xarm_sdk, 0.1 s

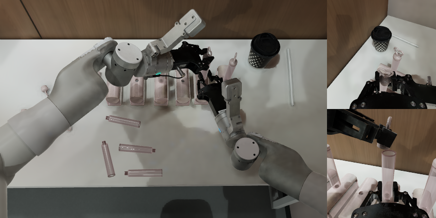R 611 -128 99, 94 32 -8, 32 -95 -1, 19. L 616 -116 195, 43 -78 -45, -88 -48 0, 21. Camera 146 3 872, 42 -1 -91, 1 -100 2
right.set_servo_cartesian([611.3, -128.4, 98.9, -174.0, -85.3, 12.7])
right.set_gripper_position(232)
left.set_servo_cartesian([616.2, -115.7, 195.5, -179.7, -63.0, -61.5])
left.set_gripper_position(252)

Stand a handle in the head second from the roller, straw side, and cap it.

right.set_servo_cartesian([609.2, -130.5, 91.0, -175.9, -85.3, 14.5])
right.set_gripper_position(0)
left.set_servo_cartesian([615.4, -116.3, 191.5, -179.7, -62.8, -61.7])
left.set_gripper_position(0)
